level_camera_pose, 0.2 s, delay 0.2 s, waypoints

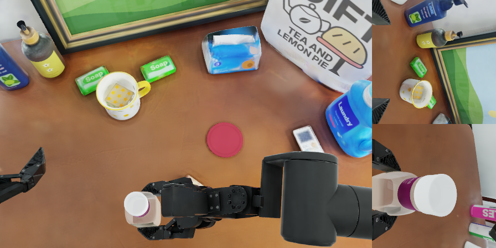R -83 746 73, -76 65 -2, -3 0 100, 59. L -315 667 192, 19 59 79, 98 -2 -22, 108. Camera 878, 0 95 32, 100 0 0
R479687268424565498497500600059 L421667298519559579598498478108

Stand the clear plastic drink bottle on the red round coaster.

R481686270423564497496500600045
